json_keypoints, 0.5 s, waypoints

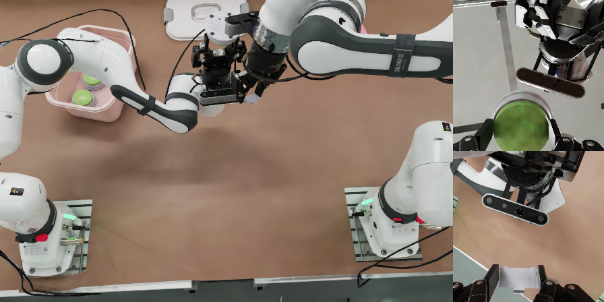R 197 -96 415, -15 24 -96, 42 -86 -28, 48. L 325 -36 479, -2 -12 99, 16 -98 -11, 66. Camera -272 -23 1195, 39 -1 -92, -5 -100 -1
{"right": {"points": [215.1, -124.6, 530.2, 183.0, -66.8, 424.4, 211.6, -125.5, 405.5]}, "left": {"points": [326.8, -21.4, 359.9, 331.9, -77.9, 474.2, 318.2, 6.8, 484.0]}}

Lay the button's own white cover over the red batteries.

{"right": {"points": [300.0, -129.9, 673.6, 281.6, -93.6, 559.8, 308.8, -96.1, 557.9]}, "left": {"points": [319.6, -36.0, 342.1, 326.4, -64.2, 460.9, 314.5, -18.3, 463.0]}}
